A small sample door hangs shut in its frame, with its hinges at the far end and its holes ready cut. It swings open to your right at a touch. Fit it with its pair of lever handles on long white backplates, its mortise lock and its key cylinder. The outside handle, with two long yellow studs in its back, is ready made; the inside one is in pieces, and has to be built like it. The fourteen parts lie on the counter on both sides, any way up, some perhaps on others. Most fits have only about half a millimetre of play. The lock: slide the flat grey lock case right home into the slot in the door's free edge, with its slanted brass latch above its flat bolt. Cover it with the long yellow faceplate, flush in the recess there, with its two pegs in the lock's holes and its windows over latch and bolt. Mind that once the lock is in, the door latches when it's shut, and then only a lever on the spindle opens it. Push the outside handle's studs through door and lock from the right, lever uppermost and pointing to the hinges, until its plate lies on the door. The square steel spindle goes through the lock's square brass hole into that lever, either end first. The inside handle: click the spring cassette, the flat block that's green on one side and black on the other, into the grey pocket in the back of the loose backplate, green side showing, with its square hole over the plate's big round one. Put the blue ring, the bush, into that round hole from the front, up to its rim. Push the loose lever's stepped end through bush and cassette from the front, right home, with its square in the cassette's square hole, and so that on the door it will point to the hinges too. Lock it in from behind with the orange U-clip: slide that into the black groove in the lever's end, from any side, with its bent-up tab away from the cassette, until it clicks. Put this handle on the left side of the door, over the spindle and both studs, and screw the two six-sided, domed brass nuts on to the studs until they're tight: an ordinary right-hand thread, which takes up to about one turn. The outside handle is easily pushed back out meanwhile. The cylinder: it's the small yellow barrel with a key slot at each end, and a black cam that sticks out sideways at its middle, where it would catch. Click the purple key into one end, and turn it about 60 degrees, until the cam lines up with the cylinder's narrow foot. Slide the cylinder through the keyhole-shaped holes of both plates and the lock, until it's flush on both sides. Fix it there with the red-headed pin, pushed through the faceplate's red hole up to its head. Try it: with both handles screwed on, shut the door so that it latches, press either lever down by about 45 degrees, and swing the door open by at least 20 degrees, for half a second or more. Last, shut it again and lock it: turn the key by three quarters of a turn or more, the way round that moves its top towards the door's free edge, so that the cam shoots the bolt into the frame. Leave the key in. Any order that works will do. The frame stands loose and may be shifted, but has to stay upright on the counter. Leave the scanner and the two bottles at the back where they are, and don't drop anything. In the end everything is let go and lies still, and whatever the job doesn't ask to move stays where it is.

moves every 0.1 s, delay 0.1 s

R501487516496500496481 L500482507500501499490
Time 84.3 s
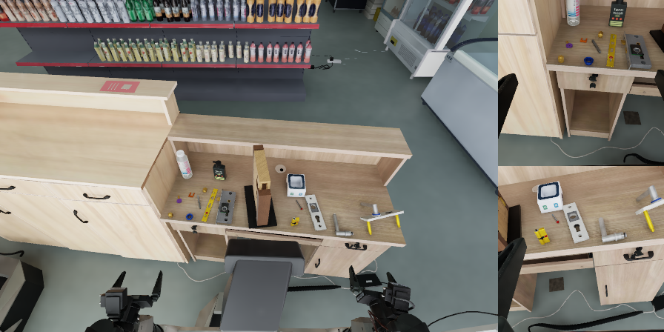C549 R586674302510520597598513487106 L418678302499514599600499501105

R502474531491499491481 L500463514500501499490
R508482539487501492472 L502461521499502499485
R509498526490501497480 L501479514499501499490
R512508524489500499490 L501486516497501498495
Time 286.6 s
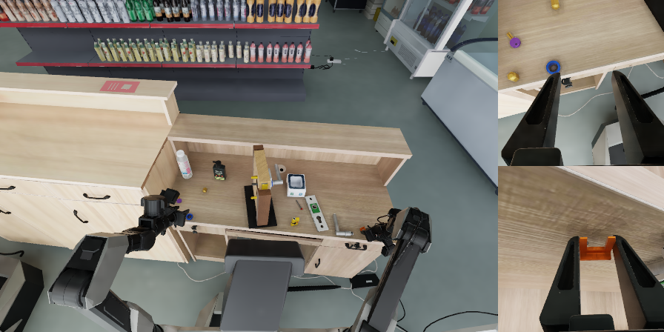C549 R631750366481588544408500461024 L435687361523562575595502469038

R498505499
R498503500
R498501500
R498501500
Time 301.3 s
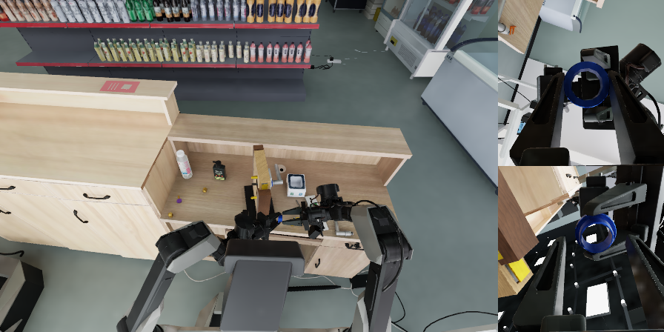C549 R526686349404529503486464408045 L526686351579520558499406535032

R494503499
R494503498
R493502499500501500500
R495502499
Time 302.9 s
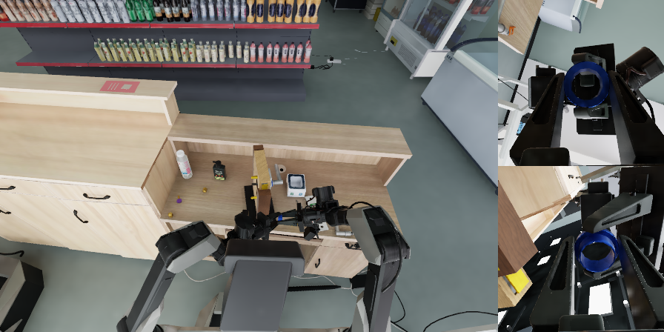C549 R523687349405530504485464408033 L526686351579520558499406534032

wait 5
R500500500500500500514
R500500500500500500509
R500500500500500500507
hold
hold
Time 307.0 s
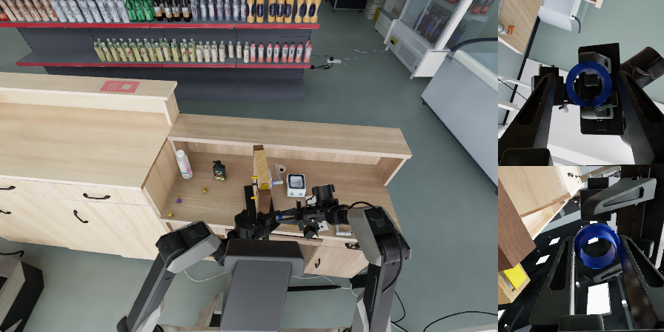C549 R523686350405530504485465408032 L525686351579520558499406534047

hold
L491498494
L482495487
L472494486502501504500
L466495489504502508500
L475497494503501505500
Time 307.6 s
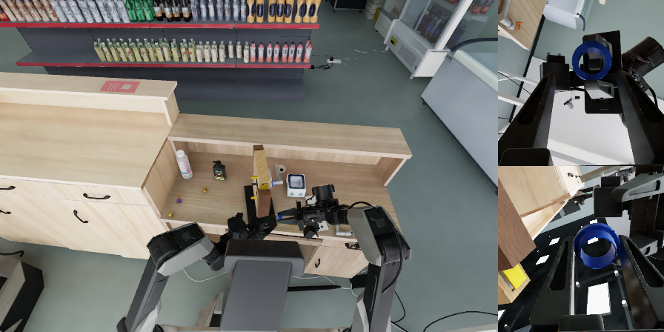C549 R523686350405530504485465408032 L518685346580523556505405532047

R510508503504502495490 L475499502504501509500
R520516505509504489490 L471502504506503515500
R527518507510505487490 L465498507507502516500
R528516507511505487490 L465498507507502516500
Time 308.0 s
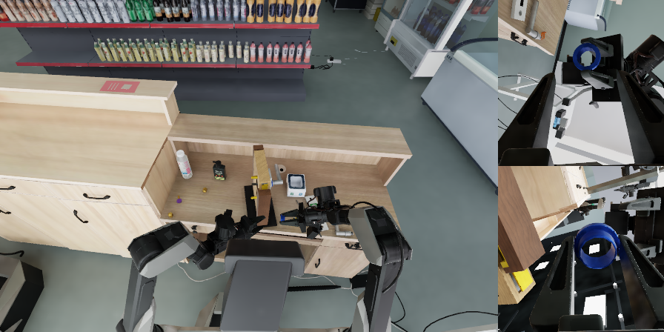C549 R528691351409541510479477405032 L507685347577532556523405523047

R530517509509502487490 L466499506507502516500
R531519510507499486490 L467499506507502515500
R522512511504501491490 L478499504504501509500
R522514510502499491490 L479498505504501509500
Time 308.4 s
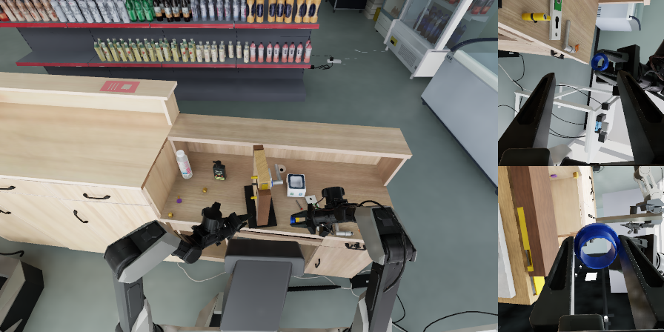C549 R539698353419556515477493403032 L495685349571542556543411512047

R528518510502496487490 L475499505506503513500
R524515511501498490490 L479496506505501509500
R525516511501497491490 L478496506505501509500
R530519511501495488490 L474499505506502513500
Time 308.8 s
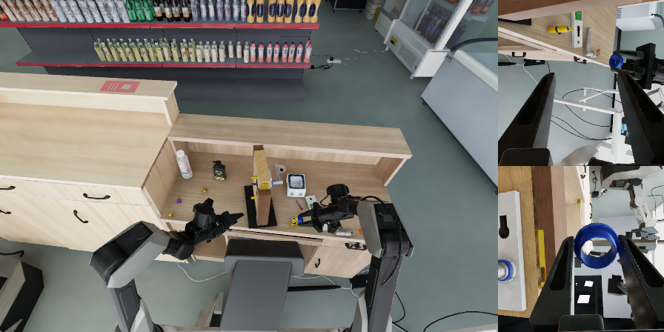C549 R547703355426566512483499401032 L487686350567549556556418505047

R525515511500497490490 L478497506505500509500
R524516510500497490490 L479496506505501509500
R529519510501495488490 L474499505506503513500
R524516509501497491490 L478498505505501509500
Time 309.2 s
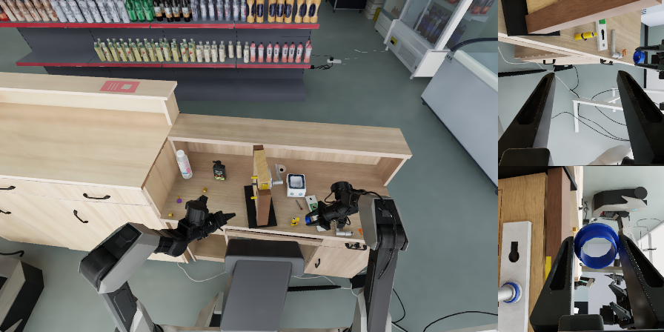C549 R559710359438578508491503400032 L477686353559555559570429495047

R525517510500497491490 L478497506505500509500
R529519510501495488490 L473500505506502514500
R524515510501497490490 L478498505505501510500
R524516508500497490490 L478497506505500509500
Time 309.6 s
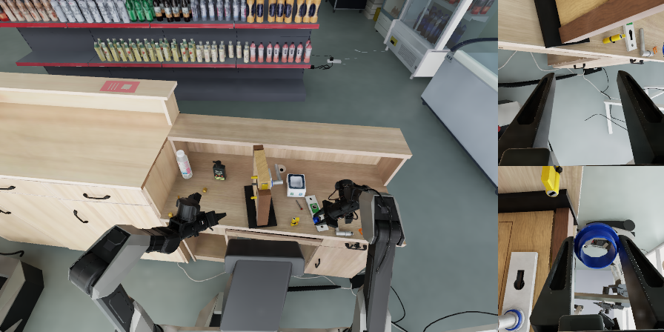C549 R568716362450587505499505400032 L469687354552559561580441488047

R529518510502495488490 L474499506506502513500
R524516509501496491490 L478498505505501510500
R525517508500497491490 L478498504505501510500
R530519509501495488490 L473501504506502514500
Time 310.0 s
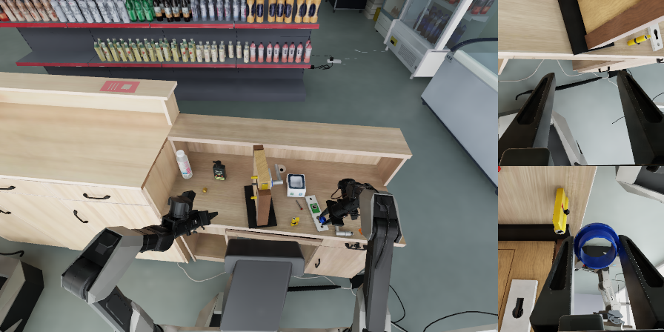C549 R576721365462592504507507400032 L461687356546562564587454481047

R524515508501497491490 L477501503504500510500
R524516508501497491490 L477500503504501509500
R529518510502494487490 L473501503506502513500
R524515509501496490490 L477501503504500510500
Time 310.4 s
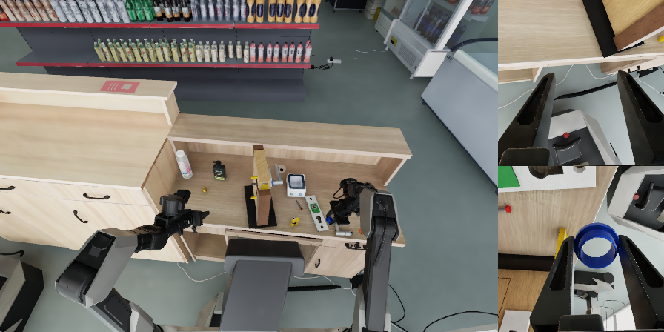C549 R588727368479598503516507402032 L451687358537563568593473475047

R524516508501497491490 L478500503504501510500
R530519510502495488490 L473499505506502514500
R525516508502497491490 L478499504505501510500
R524516507501497491490 L478500503505501510500
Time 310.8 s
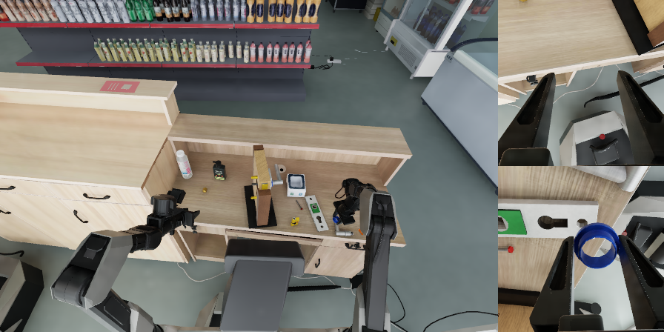C549 R597733371493600505524506403032 L442688359529564572595490470047

R530518509502494487490 L473501504506502513500
R524515508502496490490 L478500503505501510500
R523516506501497491490 L489500501502499504500
R525515507501496490490 L497500500
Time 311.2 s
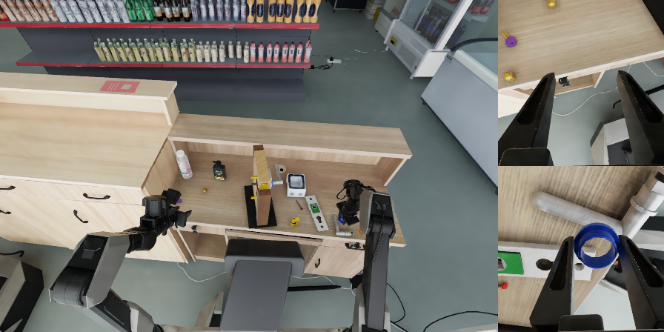C549 R605738374506600507532504405032 L436688361524563574595502469047

R524515507501497491490
R515510504501499495490
R513508503501499496490
R514507503501498495490
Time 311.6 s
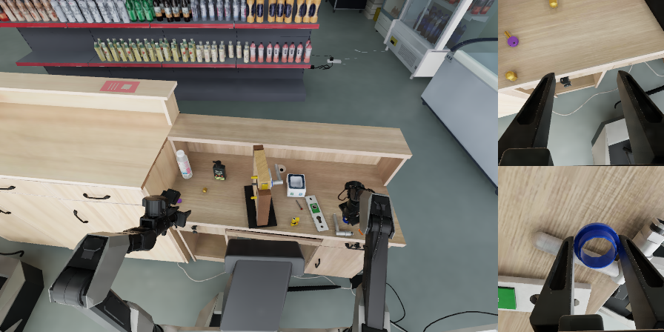C549 R612741376515598509536503407032 L436688361523563574595502469047

R514508502500498495490
R512508501500499496490
R510507501500499496490
R509506502500499497490
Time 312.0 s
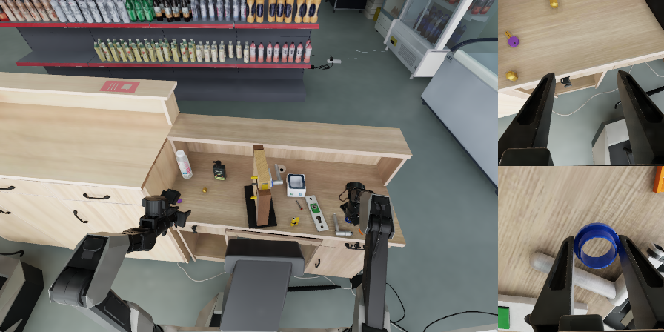C549 R616744377521597510539501408032 L436688361523562575595502469047

R509506501500499497490
R510506502500500497490
R508504501501500497490
R506503500
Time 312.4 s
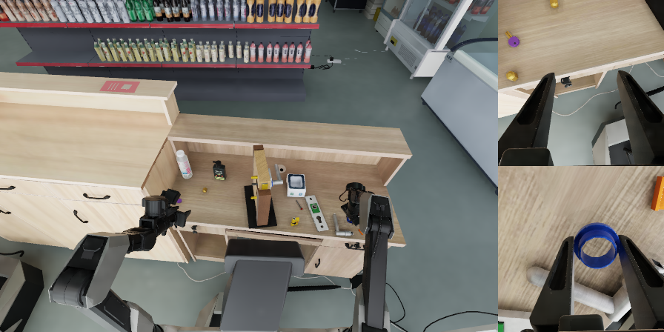C549 R618746378524596511540500408032 L436688361523562575595502469047

R503501499
R503500500
R503500500
R503500500
R503500500
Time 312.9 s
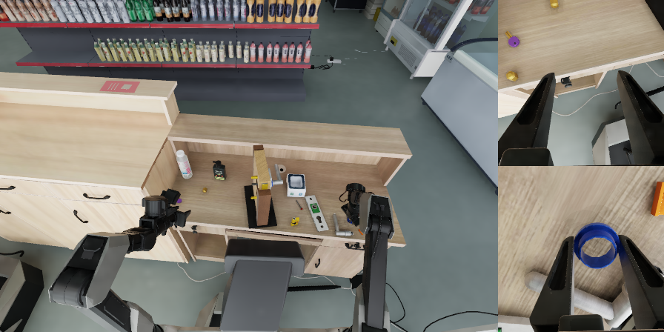C549 R618746377525596511540500408032 L436688361523562575595502469047

hold
hold
hold
hold
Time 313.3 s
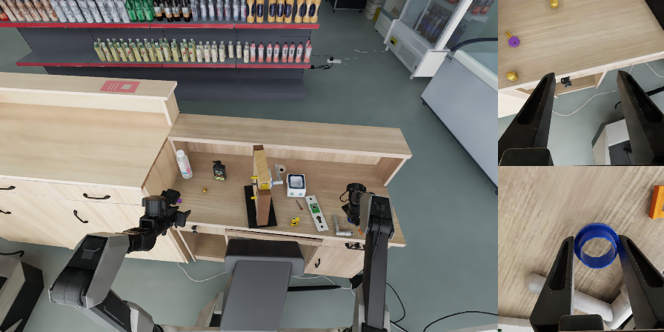C549 R619746378525596511540500408032 L436688361523562575595502469047

R499505498500501501490
R499508498
R498510497
R498510496499501502490
R498507497
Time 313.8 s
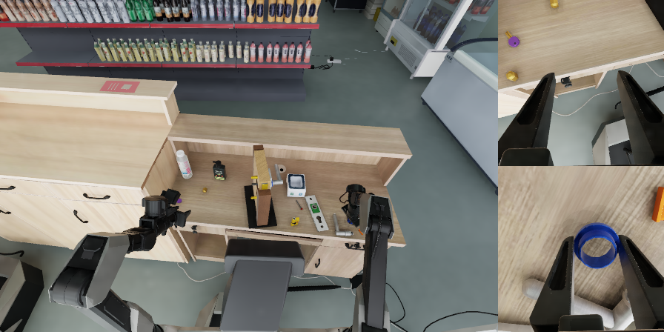C549 R619748377525596511540500408032 L436688361523562575595502469047

R499506498
R499506499
R499507499
R498507499
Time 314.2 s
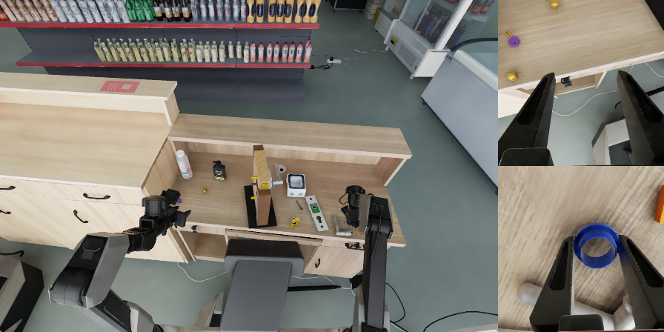C549 R619750377524596511539500408032 L436688361523562575595502469047

R498505498
R498503499
R498502499
R498502499
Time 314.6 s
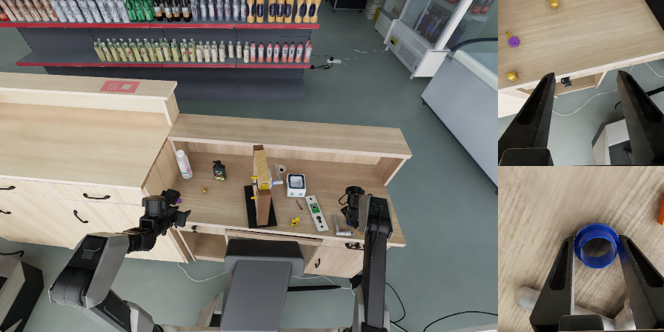C549 R619751377524596511539500408032 L436688361523562575595502469047

R498502499
R498502499
R498502499
R499502499
R499501499500500501504
R499501499
R499502499
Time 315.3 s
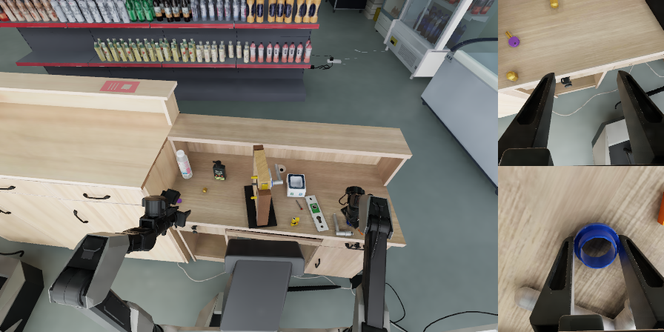C549 R619751377524597511539501408032 L436688361523562575595502469047

R500501499500500500490
hold
R499501499499500500518
R500501499499500500518
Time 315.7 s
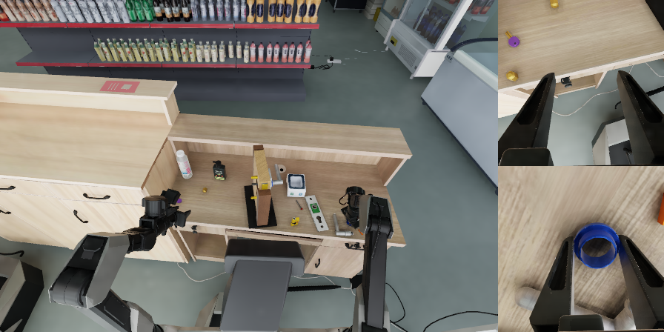C549 R619751377524597512539502408042 L436688361523562575595502469047

R501501499499500500512
R500501499
hold
hold
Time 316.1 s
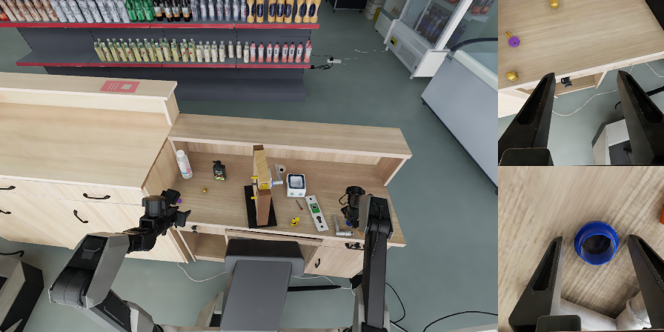C549 R619751377523597511539501408049 L436688361523562575595502469047

hold
R499491498
R497480498
R495468501501497499500
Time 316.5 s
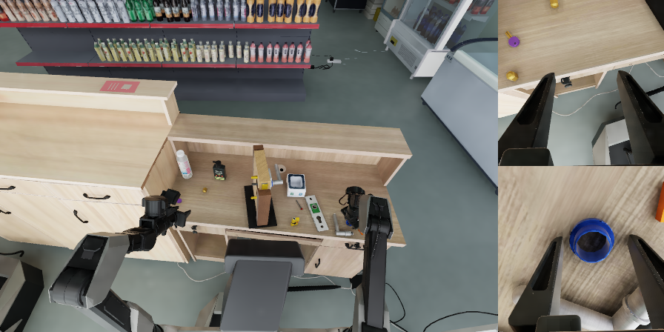C549 R618751375523597507539498408049 L436688361523562575595502469047

R494459507504495499500
R492466510505488498500
R492478510504483498500
R490487507502482498500
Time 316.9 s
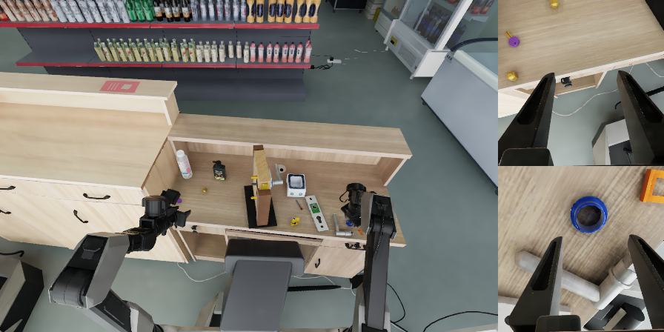C549 R615742375522597511555496417049 L436688361523562575595502469047

R490489506502483499500
R489489507503482499494
R490488507503482498494
R490489507502482499495
